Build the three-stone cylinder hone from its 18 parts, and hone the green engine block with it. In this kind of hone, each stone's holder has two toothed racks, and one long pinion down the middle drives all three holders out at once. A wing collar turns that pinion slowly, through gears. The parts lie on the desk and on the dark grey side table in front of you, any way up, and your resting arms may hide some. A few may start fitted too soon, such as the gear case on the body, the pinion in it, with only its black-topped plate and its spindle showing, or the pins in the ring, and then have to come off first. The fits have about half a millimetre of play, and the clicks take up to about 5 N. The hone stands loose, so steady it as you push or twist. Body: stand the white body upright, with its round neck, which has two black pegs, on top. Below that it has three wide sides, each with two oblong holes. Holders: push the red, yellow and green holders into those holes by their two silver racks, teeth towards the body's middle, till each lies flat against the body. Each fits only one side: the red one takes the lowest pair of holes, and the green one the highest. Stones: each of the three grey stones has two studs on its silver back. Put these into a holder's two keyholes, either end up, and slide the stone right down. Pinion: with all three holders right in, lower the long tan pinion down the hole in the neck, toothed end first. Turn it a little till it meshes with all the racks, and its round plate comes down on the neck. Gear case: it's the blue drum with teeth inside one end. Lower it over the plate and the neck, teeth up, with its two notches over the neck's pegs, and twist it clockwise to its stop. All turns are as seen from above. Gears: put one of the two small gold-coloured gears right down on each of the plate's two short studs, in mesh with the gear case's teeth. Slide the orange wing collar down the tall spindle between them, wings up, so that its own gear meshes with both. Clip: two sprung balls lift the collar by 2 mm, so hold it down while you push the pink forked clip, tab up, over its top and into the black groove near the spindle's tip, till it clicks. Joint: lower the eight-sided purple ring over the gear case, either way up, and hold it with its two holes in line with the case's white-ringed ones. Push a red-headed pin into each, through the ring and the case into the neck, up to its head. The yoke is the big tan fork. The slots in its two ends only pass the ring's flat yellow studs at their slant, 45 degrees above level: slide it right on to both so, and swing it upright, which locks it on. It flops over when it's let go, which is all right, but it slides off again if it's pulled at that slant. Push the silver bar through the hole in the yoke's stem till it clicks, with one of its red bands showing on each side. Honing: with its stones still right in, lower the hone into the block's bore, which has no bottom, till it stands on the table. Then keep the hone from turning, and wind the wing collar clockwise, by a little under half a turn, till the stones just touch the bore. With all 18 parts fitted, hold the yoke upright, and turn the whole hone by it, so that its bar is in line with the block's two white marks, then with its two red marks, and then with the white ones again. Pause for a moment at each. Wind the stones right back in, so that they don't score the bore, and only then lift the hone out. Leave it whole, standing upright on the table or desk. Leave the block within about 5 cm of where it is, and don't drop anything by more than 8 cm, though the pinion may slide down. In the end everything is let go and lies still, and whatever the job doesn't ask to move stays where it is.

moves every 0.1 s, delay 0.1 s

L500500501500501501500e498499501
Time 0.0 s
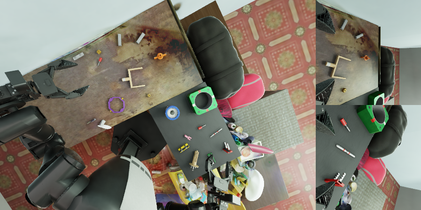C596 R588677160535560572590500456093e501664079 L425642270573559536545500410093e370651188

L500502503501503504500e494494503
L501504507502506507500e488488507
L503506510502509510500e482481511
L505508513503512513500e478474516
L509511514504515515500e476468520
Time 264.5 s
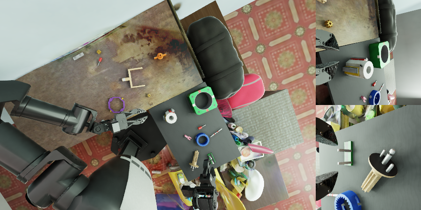C596 R581689141544587522457499590055e568568073 L485681219586549516519499402023e371595240

R500500497e499502496
Re499504495
hold
hold
hold
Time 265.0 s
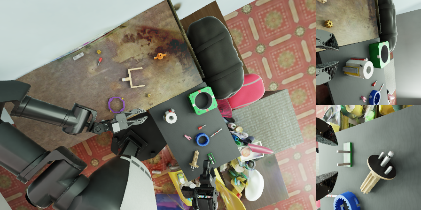C596 R580689140544587522456499590055e567569071 L485681219586549516519499402023e371595240

hold
R504507502
R507514505
R509518505500500501500
R509519505
R508516505
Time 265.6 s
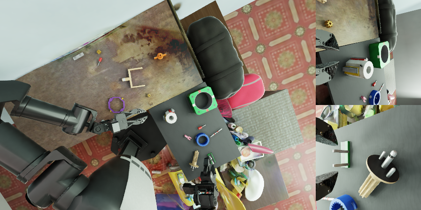C596 R583694142544587522456499590055e569575070 L485681219586549516519499402023e371595240

R506513504
R503507502500501500460
R501502501500501500460
R499500501500500500460
R500500500500500500462
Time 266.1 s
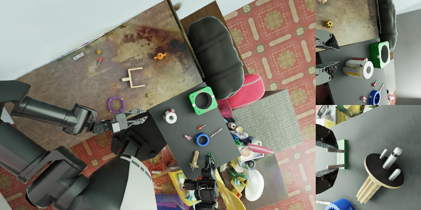C596 R586699143544587522457499590039e570582068 L485681219586549516519499402023e371595240

R500500500500500501462
R500500501500500501462
R500494500
R500487500
R499481501
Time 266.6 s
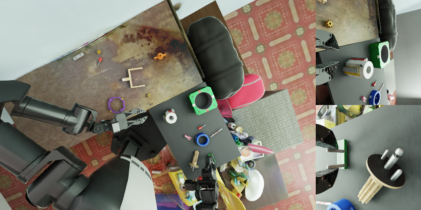C596 R586697142543588521457499590039e569580069 L485681219586549516519499402023e371595240

R499479502
R499486502
R499495501
hold
hold
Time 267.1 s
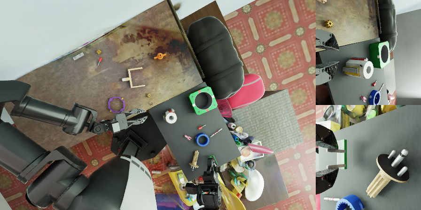C596 R586691143544587521457499590039e568571071 L485681219586549516519499402023e371595240

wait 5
R497496509501495502490
R494493517503491503490
R496488525505489504490
R493487528505487506490
R492486531506486506490
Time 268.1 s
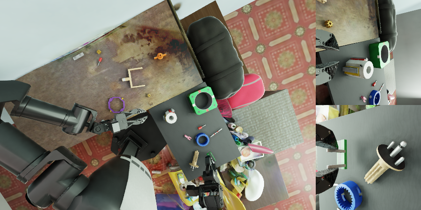C596 R581689150533589531445491583039e567568072 L485681219586549516519499402023e371595240

R490487531506486507490
R487491529506486508490
R486492528506486509490
R481495524506487511490
R480495523506488511490
